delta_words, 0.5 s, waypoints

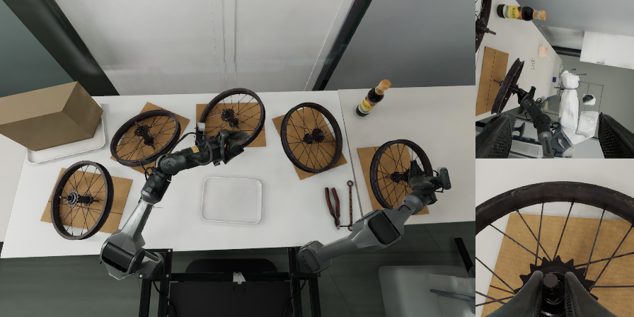R 724 1040 308, 45 75 48, 28 40 -88, 16. L 20 745 325, 89 23 39, 17 -97 18, 66. Camera 1193, 1 94 35, 100 -1 0

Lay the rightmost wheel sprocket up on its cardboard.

R right 1 down 18 near 3 tipaway 1 cw 1 tipleft 1 close 16 L right 0 tipaway 1 close 1
